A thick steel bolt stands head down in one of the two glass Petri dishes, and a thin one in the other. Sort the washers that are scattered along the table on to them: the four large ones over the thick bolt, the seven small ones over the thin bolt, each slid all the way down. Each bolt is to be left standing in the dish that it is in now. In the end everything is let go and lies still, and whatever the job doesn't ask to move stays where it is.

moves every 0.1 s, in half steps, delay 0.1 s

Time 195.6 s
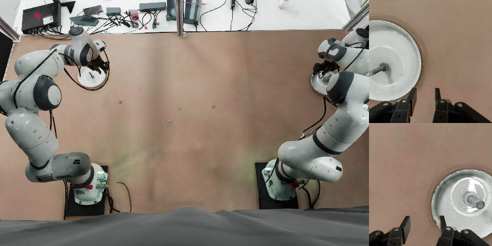C571 R703798434499600501600501505049e656675339 L375802439501600499600499502031e366674336

R430492460 L519500489
R427492458 L519500489
R425492457 L519500489
R416492453498504496500 L522500488
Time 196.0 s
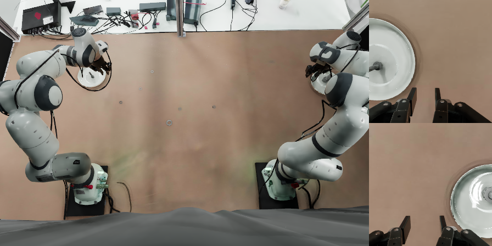C571 R690799430498600501600502505049e652671335 L378802438501600499600499503031e367674336

R435492461498502496500 L516500489
R431490459499502494500 L519500489
R429490459499502494500 L519500489
R423492458499504494500 L520502487
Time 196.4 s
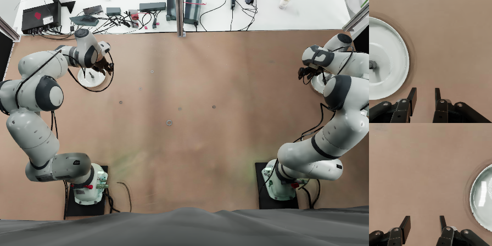C571 R681800427497600501600503505049e649668333 L381803437501600499600499503031e368674337

R435492461499502494500 L516500489
R444490462500502493500 L514500490
R454490464500502493500 L511500490502498504500
R461490468498502492500 L508500491502498504500
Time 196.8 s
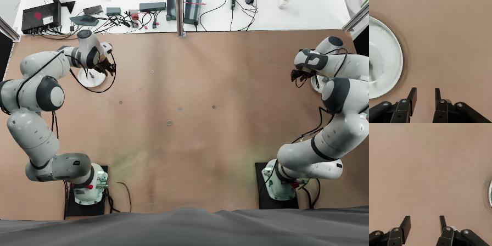C571 R670800424497600501600503505049e645666330 L384804436502600499600499503031e369674337

R464490470498502492500 L508500491502498504500
R471488475498502492500 L507498493502496504500
R477488476500502493500 L505498492503496507500
R483488478500502493500 L504498493503496507500
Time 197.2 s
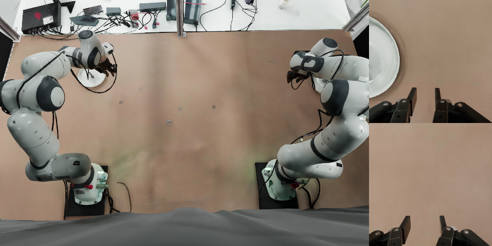C571 R664801422497600500600503505049e644665329 L386804436502600499600498502031e369674337

R486488477500502493500 L504498493503498507500
R483488478500502493500 L502498494504498505500
R483488478500502493500 L499498494504498505500
R487488480500502493500 L496498495503498507500
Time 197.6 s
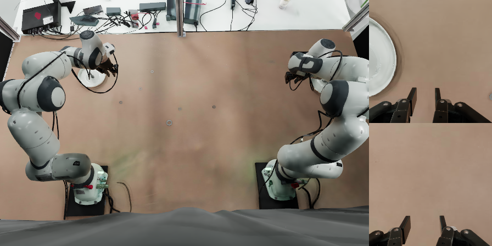C571 R662801421497600500600503504049e643664328 L387804436502600499600498503031e369674337

R493488481500502493500 L494498494501498506500
R499488483500502493500 L494496494501496506500
R502486485500502493500 L494496494
R502486485500502493500 L496496495
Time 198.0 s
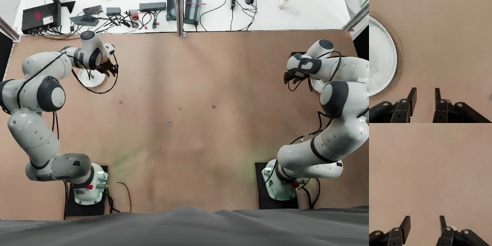C571 R660801421497600501600503504049e642664327 L387804435500600499600500504031e370674336

R502486485500502493500 L499498497
R501488487
R499492490
R499496494
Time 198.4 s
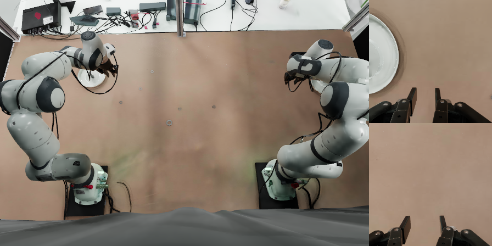C571 R661799419500600501600500503049e642663325 L387804435499600500600501504031e370673336

hold
hold
R501504503
R501504503
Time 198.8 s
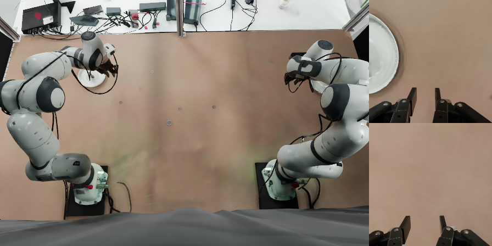C571 R660799419500600501600500503048e641663324 L387804435499600500600501504031e370673336

R501504503
R501504503
R501504503
R501504503
R501504503
R501504503
R473506494 L507504500
R444508488 L515506498
R419510479 L524508496
R432506480 L522508495
R431500475 L525510495
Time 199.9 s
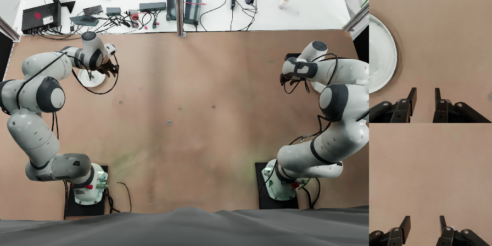C571 R653801418500600500600500503049e640663324 L388804434499600500600501504031e370673336

R431494470 L525510495
R423492465 L529512495
R441488470 L524510496
R436488466 L524512496
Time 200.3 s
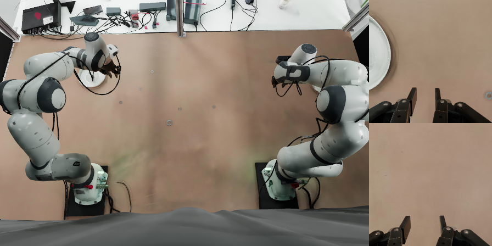C571 R640803415500600500600500503049e637662324 L392804433499600500600501504031e371673336

R433488467 L524512496
R423492465 L527514496
R440490471 L524514496
R437490469 L525514497
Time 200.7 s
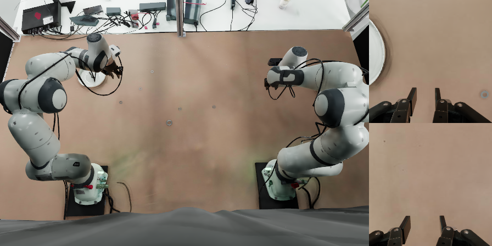C571 R629804411500600500600500504049e634661322 L395805433499600500600501504031e372673335

R435490468 L528514497
R424492466 L530516498
R443490471 L524516499
R440492471 L524516499
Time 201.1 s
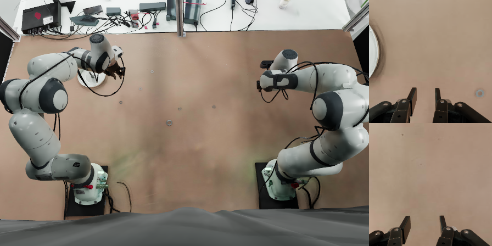C571 R619804409500600500600500503048e632661321 L398805432499600500600501504031e373673336

R437492472 L525516497
R425492469 L528516497
R443490473 L523516498
R439492473 L525516497
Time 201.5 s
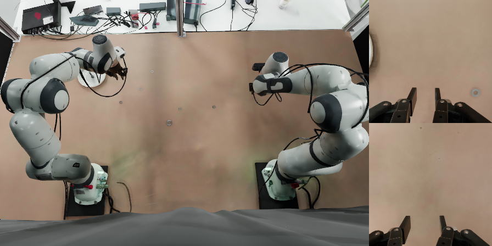C571 R608805405500600500600500503048e630661320 L401806431499600500600501504031e374674336

R437492472 L525516497
R427494470 L530516498
R443492473 L524516499
R441494474 L525516497
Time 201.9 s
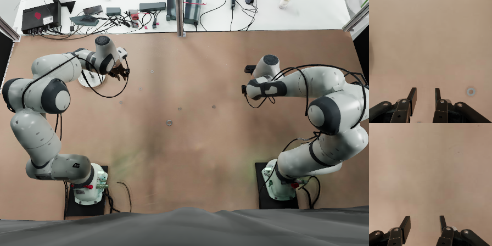C571 R596806401500600500600500504048e627661319 L404807430499600500600501504031e375674336

R437496476 L527516498
R425498473 L530518498
R442500480 L524516499
R437502479 L525516497
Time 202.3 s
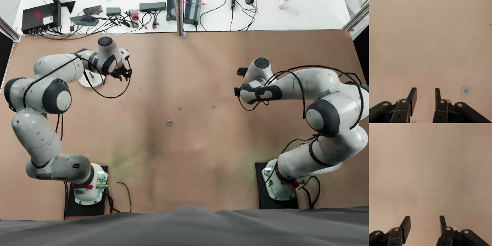C571 R587805398500600500600500503048e625661319 L407808430499600500600501504031e376674336

R434504481 L525516497
R420508480 L530516498
R437508488 L524516499
R429508488 L524516499
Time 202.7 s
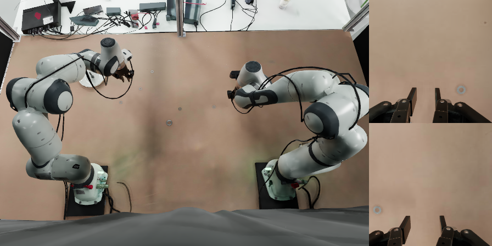C571 R577806394500600501600499504048e623661318 L410809429499600500600501504031e377675337

R425510490 L526518500
R412510489 L529518499
R431508494 L524516499
R427510491 L526518500
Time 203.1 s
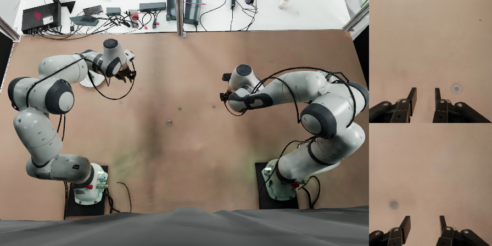C571 R565806390500600502600500504048e619662320 L413810428499600500600501504031e378675337

R424510492 L526518500
R413510487 L531520500
R432508492 L525518502
R427508489 L527518503
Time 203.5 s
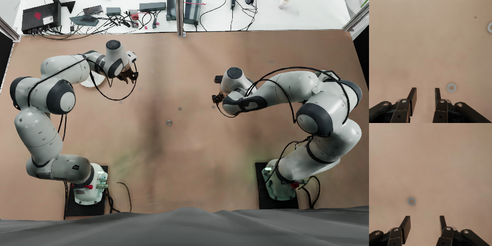C571 R556807388500600502600500504048e616663322 L416811427499600500600501504031e379675337

R427510489 L527518503
R414510486 L529520502
R434508489 L524518503
R429508488 L526518504
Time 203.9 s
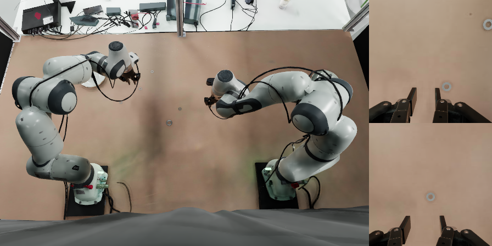C571 R545808384499600502600501504048e612665324 L419812426499600500600501504031e380676338

R427508489 L525518506
R416508487 L527520506
R433508490 L523518508
R429510488 L523520508
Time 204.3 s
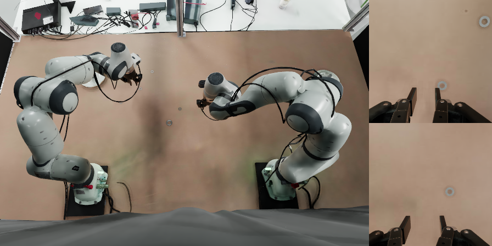C571 R532809381499600502600501504048e608668326 L422813425499600500600501504031e381677338

R425510488 L523520508
R414510486 L525522509
R432508492 L521518508
R428510490 L521520508
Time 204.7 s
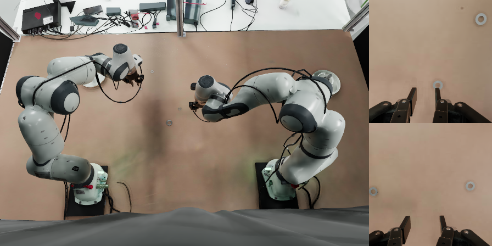C571 R523810378499600502600501504048e603671328 L424814424499600500600501504031e382677339

R425510490 L521520508
R415510488 L521522508
R433508493 L518520509
R429510493 L517520511
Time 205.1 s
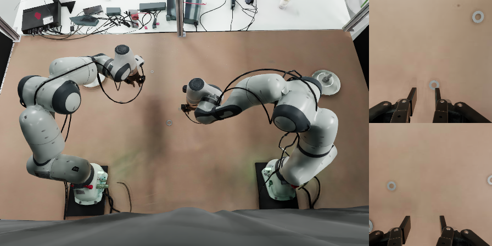C571 R511811374499600501600501504048e597675329 L426816424500600500600500504031e383678340

R424510492 L516522512
R414512490 L517522511
R432510495 L514520511
R429514495 L512522510
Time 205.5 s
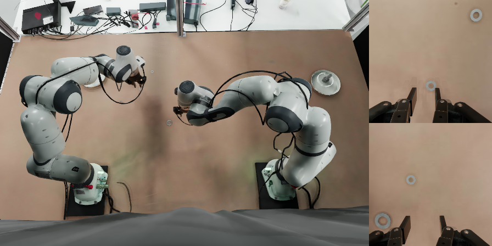C571 R500812371498600501600502504048e592679330 L427817424500600500600500504031e383679340

R427516496 L510522511
R421518494 L510522511
R433516497 L510520511
R439522499 L509518513
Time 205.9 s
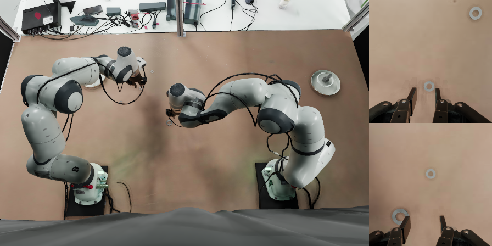C571 R489813368498600501600502504048e586684331 L428819423500600500600500504031e384680341

R448524503 L507518512
R455524504 L506518513
R461522506 L506518513
R466518505 L506516513
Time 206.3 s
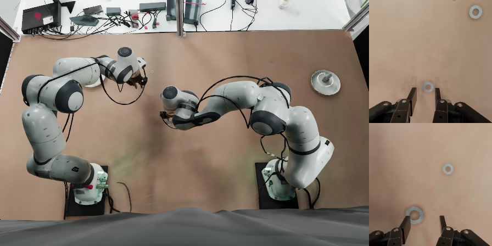C571 R483816366498600501600501504048e582689331 L428820423500600500600500504031e384680341

R477512507 L506514513
R485512509 L504514512
R491514511 L504514512
R494518510 L502516511
